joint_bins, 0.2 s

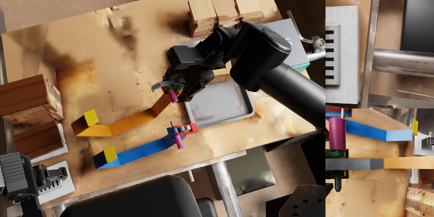R joints -34 -53 41 -109 -11 29 75, 410 -150 142, -10 63 -77, 99 14 0, 57. L joints -81 69 -117 -120 -38 -23 -58, 279 260 22, 0 0 -100, -10 100 0, 107. Camera 118 -40 932, 30 -8 -95, -27 -96 0

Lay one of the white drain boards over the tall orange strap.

128 128 128 128 128 128 128 138 130 127 127 130 126 129 130 255
